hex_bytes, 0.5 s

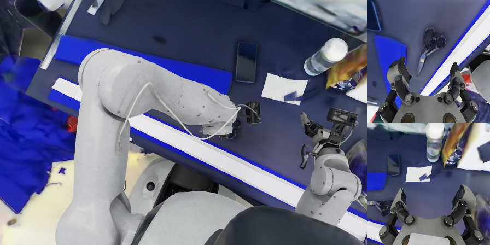R 448 846 79, 19 58 79, 97 1 -23, 121. L 143 919 70, 24 97 1, 6 0 -100, 101. Camera 1033, 0 100 7, 100 0 0

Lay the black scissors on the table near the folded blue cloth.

8008008008008008000007FD7FB80480A7FF7FE19E
